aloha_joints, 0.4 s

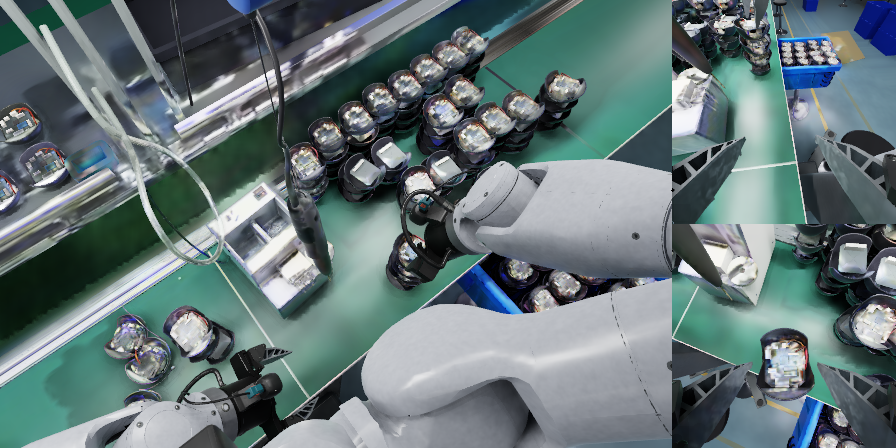R joints -62 49 12 -138 78 16 13, 163 -380 144, 28 12 -95, 36 -93 -1, 75. L joints 17 -49 28 -138 -60 30 12, 125 -91 107, -6 -70 -71, -100 9 0, 81. Camera 45 -114 841, 32 -24 -92, -61 -79 -1
[0.299, -0.853, 0.484, -2.416, -1.040, 0.527, 0.203, 0.98, -1.078, 0.850, 0.205, -2.414, 1.367, 0.278, 0.230, 0.90]

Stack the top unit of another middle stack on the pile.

[0.299, -0.853, 0.484, -2.416, -1.040, 0.527, 0.203, 1.00, -1.052, 1.041, 0.311, -2.299, 1.382, 0.282, 0.549, 0.92]
